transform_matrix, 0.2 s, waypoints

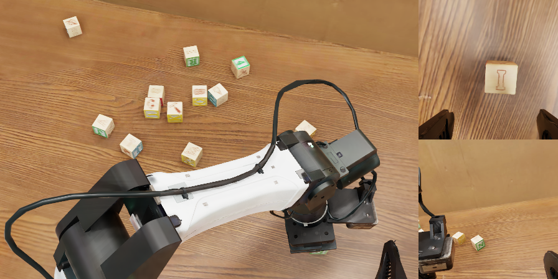R 245 -229 195, 99 13 -2, 13 -97 -21, 98. L 297 -92 74, 7 -23 -97, -96 -27 0, 58. Camera 2 10 819, 49 11 -87, 23 -97 0
right matrix: 0.051 0.127 0.991 0.245 -0.207 -0.969 0.135 -0.229 0.977 -0.212 -0.024 0.195; gripper: 0.098
left matrix: 0.260 -0.963 0.068 0.297 -0.935 -0.269 -0.232 -0.092 0.241 -0.003 -0.970 0.074; gripper: 0.058

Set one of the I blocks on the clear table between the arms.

right matrix: 0.051 0.127 0.991 0.245 -0.207 -0.969 0.135 -0.229 0.977 -0.212 -0.023 0.195
left matrix: 0.222 -0.974 0.047 0.296 -0.944 -0.226 -0.241 -0.103 0.245 0.009 -0.969 0.071
